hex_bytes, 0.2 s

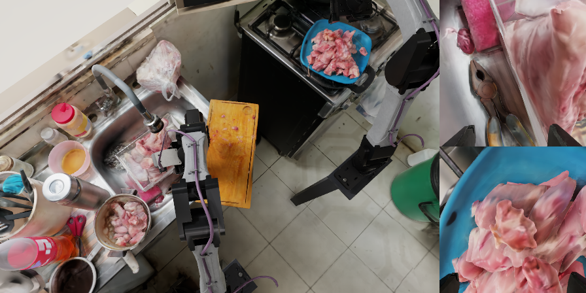R 383 732 668, -4 97 25, 100 2 7, 60. L -165 901 225, -53 83 -15, -34 -4 94, 39. Camera 1064, -1 95 31, 100 1 0

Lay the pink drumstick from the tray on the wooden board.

8008008008008008005317478C678D627872AAF919
